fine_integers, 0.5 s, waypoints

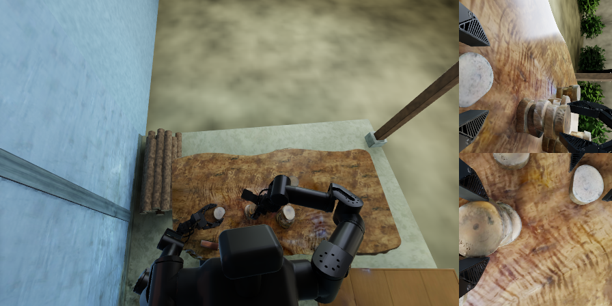R 305 -117 95, 8 16 -98, 88 -47 0, 73. L 316 80 24, 39 -85 -35, -91 -42 0, 84. Camera 68 45 1310, 44 -3 -90, -6 -100 0
30457,-11733,9471,-26047,-15694,-2281,7312,31607,7961,2433,18288,-11672,12674,8393

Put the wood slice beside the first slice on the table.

35098,-5299,16511,-25763,-13855,-5136,5618,32076,7531,11119,19482,-11828,14378,9788
